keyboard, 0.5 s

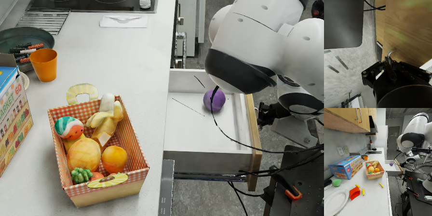R 301 874 1001, -41 77 49, -87 -50 6, 9. Camera 959, 0 63 77, 100 0 0

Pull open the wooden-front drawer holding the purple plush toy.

> d3 r3 s3 z16
